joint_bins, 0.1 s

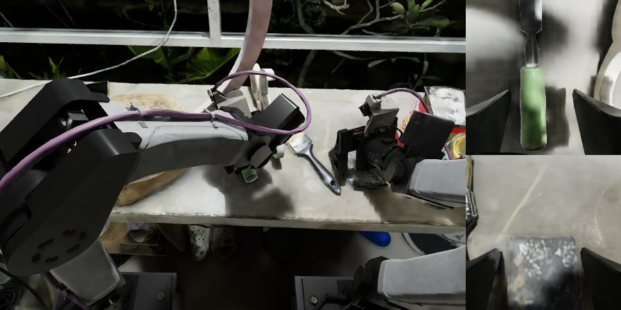R joints -20 89 25 23 -31 -23, 330 -268 19, 78 26 -57, 31 -95 -1, 87. L joints -49 106 63 -25 -34 -69, 305 -13 36, 62 14 -77, 40 -90 15, 66. Camera -9 0 586, 49 2 -87, 2 -100 -1

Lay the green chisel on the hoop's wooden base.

128 129 128 128 128 128 255 128 129 128 128 128 128 195
